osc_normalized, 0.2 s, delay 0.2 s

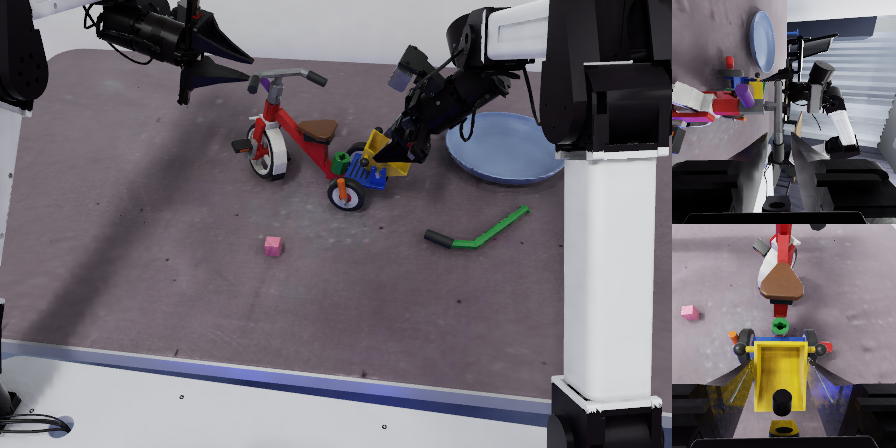R 442 -72 87, 9 70 -71, 99 -13 0, 51. L 444 128 194, -4 -96 -27, -1 -27 96, 24. Camera -250 -122 550, 74 13 -66, 17 -99 -1

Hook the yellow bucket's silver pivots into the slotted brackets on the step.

[0.003, 0.016, -0.004, -0.179, 0.012, 0.016, 0.14, 0.000, 0.000, 0.000, 0.000, 0.000, 0.000, 0.45]
